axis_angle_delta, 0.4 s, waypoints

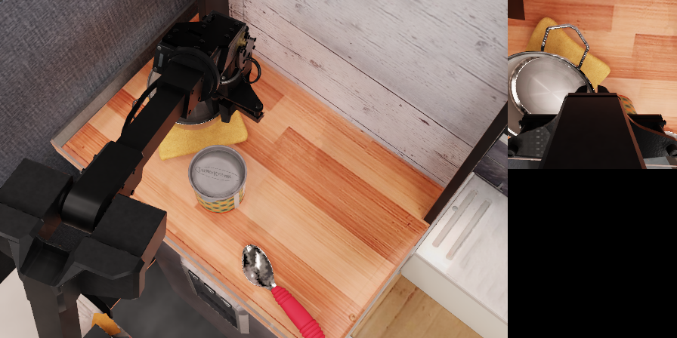R 334 112 79, 0 0 -100, 5 -100 0, 10. Camera 88 -131 777, 28 23 -93, 63 -78 0

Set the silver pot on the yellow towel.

position: -0.3 0.2 -2.8; rotation: 0.45 0.49 0.74 0.8; gripper: 0.0
